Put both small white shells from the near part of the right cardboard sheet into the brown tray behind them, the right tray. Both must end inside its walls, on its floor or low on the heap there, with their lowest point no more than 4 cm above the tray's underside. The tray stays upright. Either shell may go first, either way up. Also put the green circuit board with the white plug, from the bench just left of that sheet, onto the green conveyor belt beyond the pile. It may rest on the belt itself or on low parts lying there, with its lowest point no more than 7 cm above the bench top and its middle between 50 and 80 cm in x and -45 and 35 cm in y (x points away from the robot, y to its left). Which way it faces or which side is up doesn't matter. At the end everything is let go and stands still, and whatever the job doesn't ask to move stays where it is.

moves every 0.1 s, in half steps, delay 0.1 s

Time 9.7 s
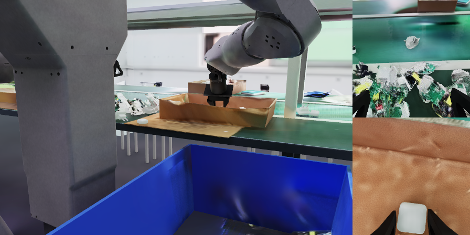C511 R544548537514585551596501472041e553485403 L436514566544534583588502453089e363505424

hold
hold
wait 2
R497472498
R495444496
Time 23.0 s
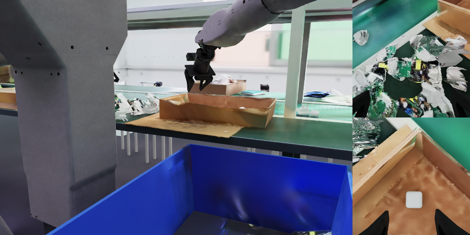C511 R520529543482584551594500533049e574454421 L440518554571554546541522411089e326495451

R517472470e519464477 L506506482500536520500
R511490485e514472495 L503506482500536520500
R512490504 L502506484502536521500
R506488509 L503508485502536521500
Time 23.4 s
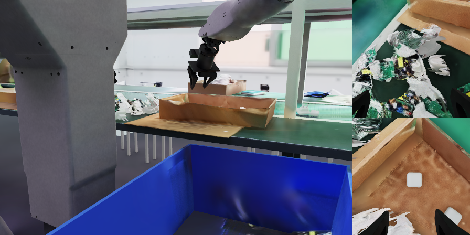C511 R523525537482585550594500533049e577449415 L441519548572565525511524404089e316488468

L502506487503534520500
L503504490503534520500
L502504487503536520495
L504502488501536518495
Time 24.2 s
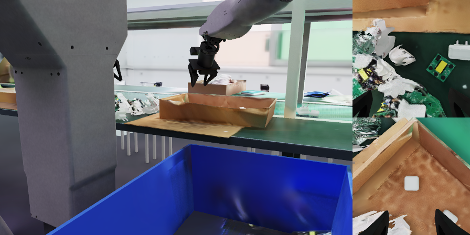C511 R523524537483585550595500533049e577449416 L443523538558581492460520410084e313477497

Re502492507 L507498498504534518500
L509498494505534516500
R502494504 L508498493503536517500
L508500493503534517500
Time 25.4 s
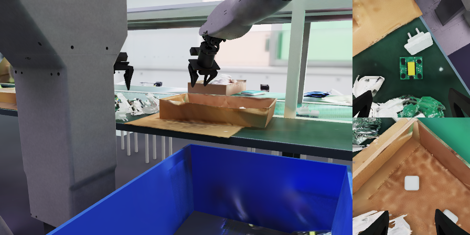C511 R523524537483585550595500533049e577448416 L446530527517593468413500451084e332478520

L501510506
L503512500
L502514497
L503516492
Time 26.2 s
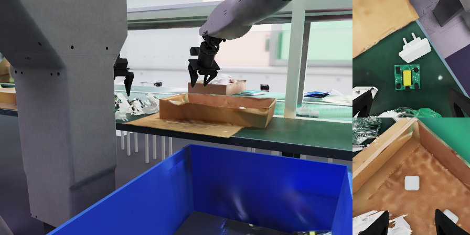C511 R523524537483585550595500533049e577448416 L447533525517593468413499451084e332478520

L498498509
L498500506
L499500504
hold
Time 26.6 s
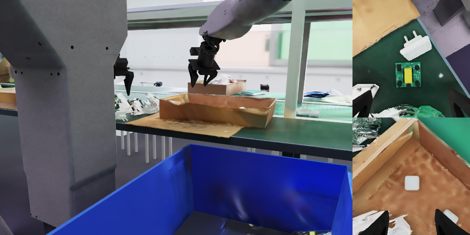C511 R523524537483585550595500533049e577448416 L447533526517593468413499451084e332478520

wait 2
L504528491490502493500
L511554481481504489500
L510574473482504491500
L514576458485502497500
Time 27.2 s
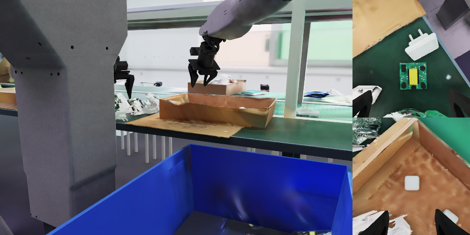C511 R523524537483585550595500533049e577448416 L448539527522591464413501451084e332479519

L517562460492502497500
L515552469
L509534482
L505520486
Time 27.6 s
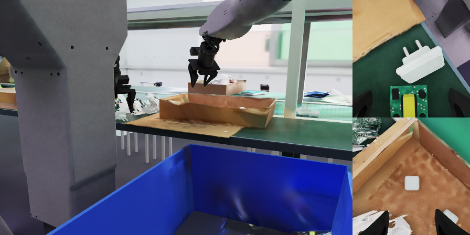C511 R523524537483585550595500533049e577448416 L450551521523588459413500451084e334484515

L504506491500502500460
L505504494500502500460
L503502492500502500460
L503502492498502499471
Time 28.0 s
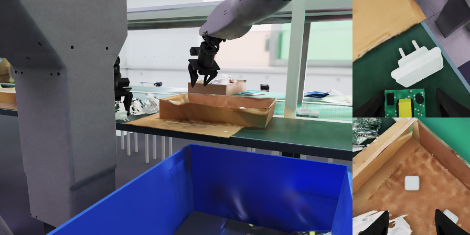C511 R523524537483585550595500533049e577448416 L450551521523588459413500451057e335485514

L503502492498502499471
L503502492500502500471
L502478494
L502454494
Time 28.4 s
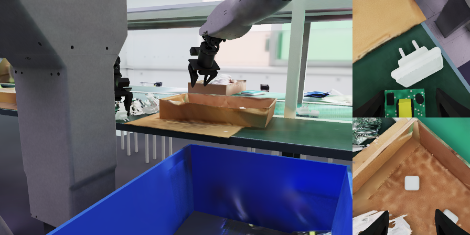C511 R523524537483585550595500533049e577448416 L450551520522588459412500452057e335484515

L501416498
L500392507
L499424514
L500468510
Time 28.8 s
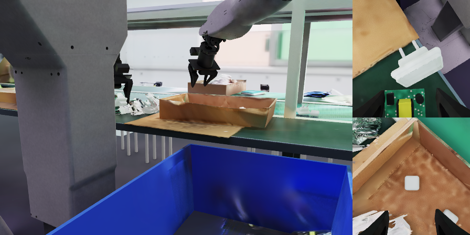C511 R523524537483585550595500533050e577448416 L451537519522588458412500453057e334482517

L498498503
L495504494
hold
hold
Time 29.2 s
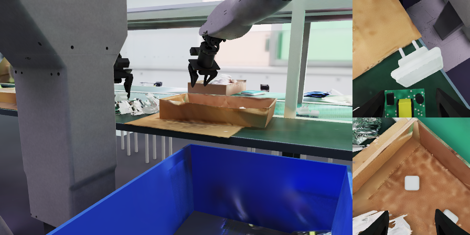C511 R523524537483585550595500533050e577448416 L451535520523588459412501452057e333481518

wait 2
L508492516500484500490
L515484531500468500490
L519480539498460499490
L520482537498460499490
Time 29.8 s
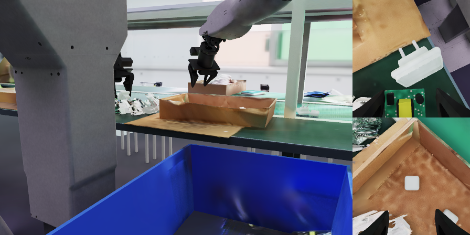C511 R523524537483585550595500533050e577448416 L453532525529589464422500437057e333481517

L520488534498462499490
L522492531498462499490
L525494533498462499490
L526496536498460499490
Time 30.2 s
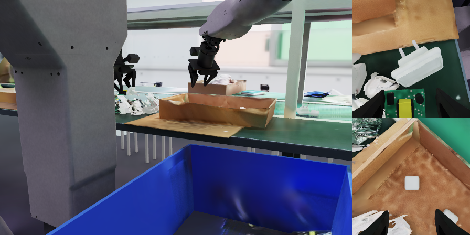C511 R523524537483585550595500533050e577448416 L456531532537589472440500420057e333483515

L526498539498460499490
L524500538498460499490
L526502536498462499490
L526500536498462499490
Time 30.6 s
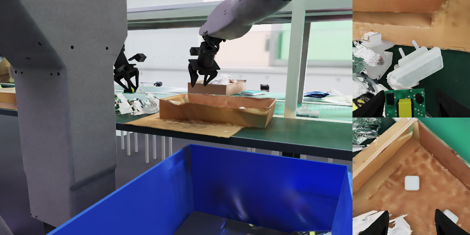C511 R523524537483585550595500533050e577448416 L461530541543589484465500406057e336487511

L527500535498462499490
L526500536498460499490e564570430
L527500535498460499490e631620353
L532504538497454498490e678630318
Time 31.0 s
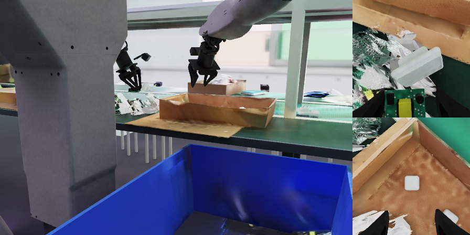C511 R523524537483585550595500533050e577448416 L464529550545589496488501401057e343495505

L535508540495446496490e720626299
L535508553494434498490e756614286
L536508573494434498490e771594310
L537512584493434500490e773574338
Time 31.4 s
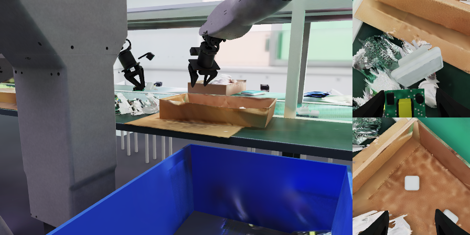C511 R523524537483585550595500533050e577448416 L468529553547588502498503400057e357506492

L542514598490442500490e767554376
L549516608490450500490e761536411
L555518617489460502490e749518448
L563516623490468500490e735502481
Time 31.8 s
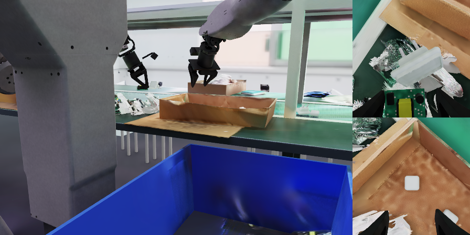C511 R523524537483585550595500533050e577448416 L471529562546588510513504401057e375511483

L570514624490476500490e716488510
L576512620491484498490e691476534
L577510611492490497490e661468551
L577504598495496496490e625464560
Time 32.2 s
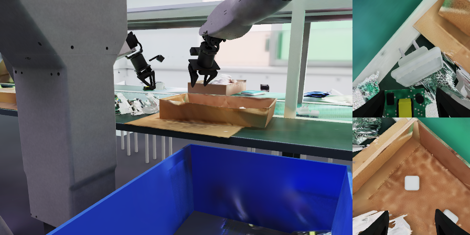C511 R523524537483585550595500533050e577448416 L479532582544589512525501403057e400510485

L567502584e588464562
L551504572
L536508569
L531520565
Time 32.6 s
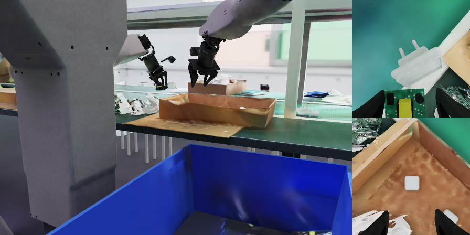C511 R523524537483585550595500533050e577448416 L489533595545589512525500403057e415505494

L533522564
L541520560
L530504537
L523508529
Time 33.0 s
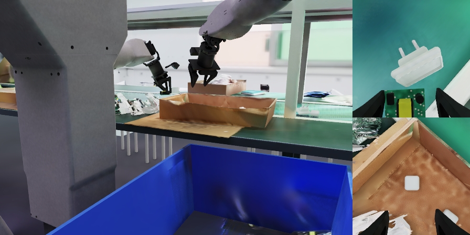C511 R523524537483585550595500533050e577448416 L494539608544589512526500403057e422499504

L520518530
L519532529
L514516515
L511510508e498492516
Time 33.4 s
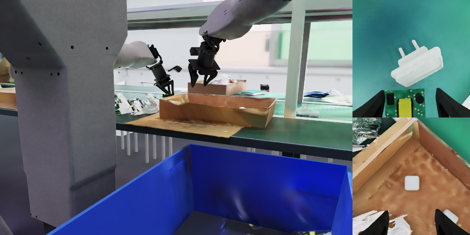C511 R523524537483585550595500533050e577448416 L496545612544589511526500403057e425496508

L511510508e495494514
L505518506
L498516509
L498512509
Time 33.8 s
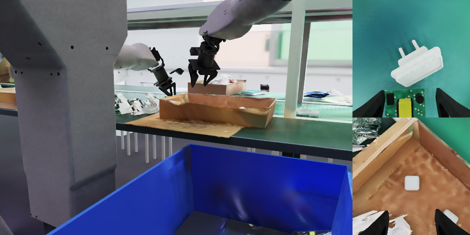C511 R523524537483585550595500533050e577448416 L498548612545589511525499403057e425495509

L500510510
L503508510
L502510507e491496513
L504504505e490498510
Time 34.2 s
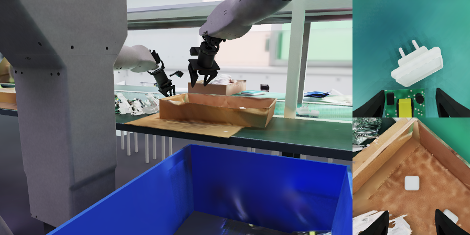C511 R523524537483585550595500533050e577448416 L498550613545589511525499403057e425494510

L496500505
L495496506
L498496506
L499498504
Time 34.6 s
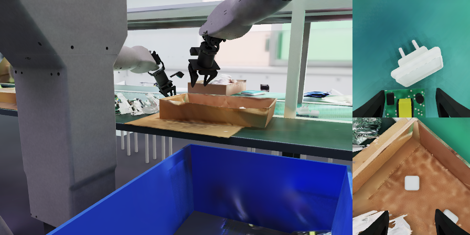C511 R523524537483585550595500533050e577448416 L499551613545588511525499403057e424494511

L499496504
L499496504
L498498503
hold
hold
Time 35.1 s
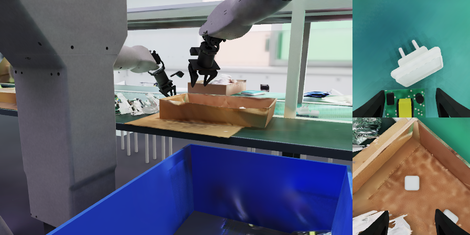C511 R523524537483585550595500533050e577448416 L498550613545588511525499403057e424494511

hold
hold
hold
L500502500500500500525
L500502500500500500525
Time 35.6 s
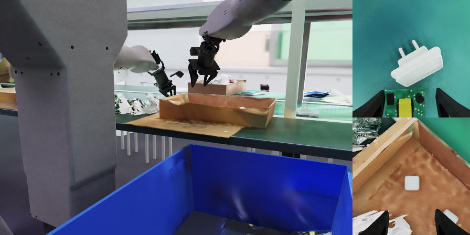C511 R523524537483585550595500533050e577448416 L498550614545588511525499403057e424494511

L500500500500500500523
L501500498500500500505
hold
hold
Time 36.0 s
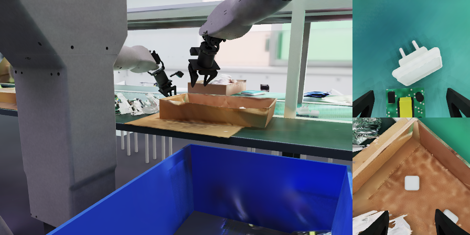C511 R523524537483585550595500533050e577448416 L498550614545588511525500403080e424494511

hold
L498476499
L497452498
L477418498
L459398495
L464432501
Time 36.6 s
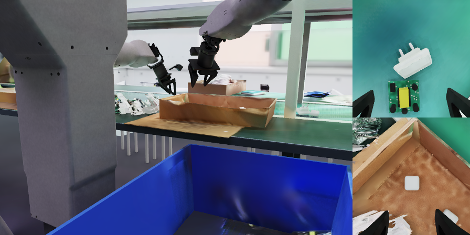C511 R523524537483585550595500533050e577448416 L497539612546588510525498403080e422495511

L478480506
L494510498
L503508492
L505504494
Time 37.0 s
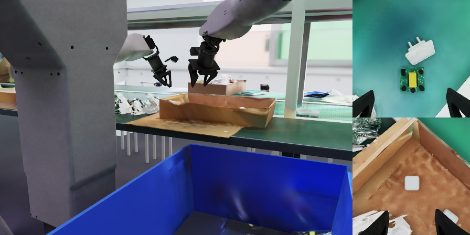C511 R523524537483585550595500533050e577448416 L492533614545588513526501403080e418496511

L506502495
L504502495
L502500497
hold
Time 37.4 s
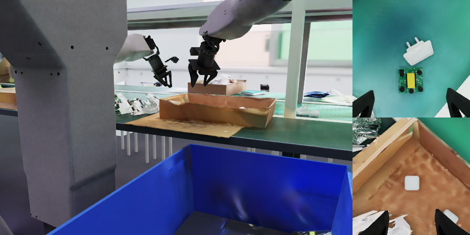C511 R523524537483585550595500533050e577448416 L492533613545588512525500403080e418496511

hold
hold
hold
hold
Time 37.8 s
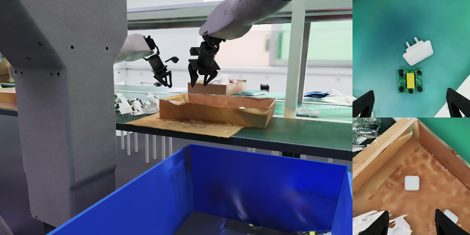C511 R523524537483585550595500533050e577448416 L492533613545588512525500403080e418496511

hold
hold
hold
hold
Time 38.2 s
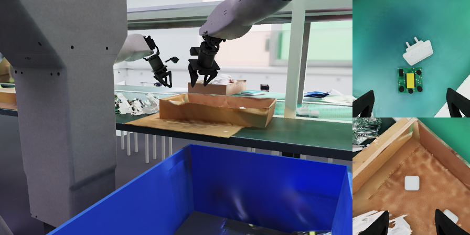C511 R523524537483585550595500533050e577448416 L492533613545588512525500403080e418496511

hold
hold
hold
hold
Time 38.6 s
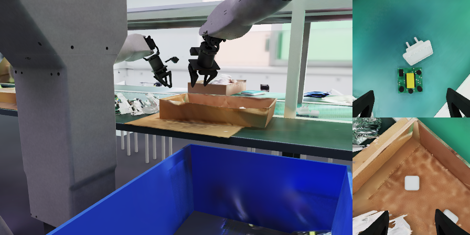C511 R523524537483585550595500533050e577448416 L492533613545588512525500403080e418496511

done
